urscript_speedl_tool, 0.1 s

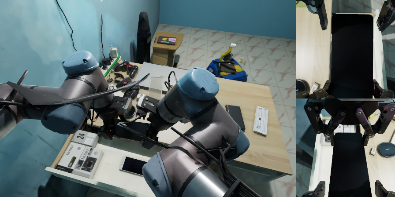R -4 523 268, -37 92 11, 26 0 96, 88. L -105 549 295, 19 98 -5, -26 1 -97, 74. Camera 762, 0 78 63, 100 -1 0

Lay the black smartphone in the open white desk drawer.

speedl(in_tool([0.000, 0.004, 0.008, 0.00, 0.00, 0.00]), a=5) # right
rq_move(0) # right
speedl(in_tool([0.000, 0.000, 0.000, 0.00, 0.00, 0.00]), a=5) # left
rq_move(85) # left
